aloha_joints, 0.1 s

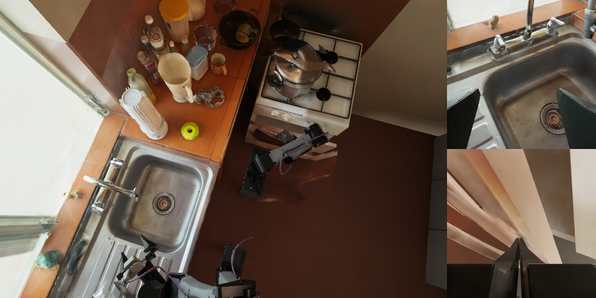R joints -136 175 54 81 -31 -99, -242 -545 -287, -11 -82 -55, -32 -50 81, 0. L joints 16 76 30 43 46 2, 378 216 151, 87 -49 -5, -49 -87 2, 86. Camera 84 23 1116, 8 -26 -96, -96 -29 0
[0.287, 1.332, 0.515, 0.742, 0.811, 0.035, 0.99, -2.371, 3.060, 0.950, 1.408, -0.538, -1.726, 0.00]

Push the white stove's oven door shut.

[0.287, 1.332, 0.515, 0.742, 0.811, 0.035, 1.00, -2.295, 3.089, 1.061, 1.429, -0.592, -1.781, 0.00]
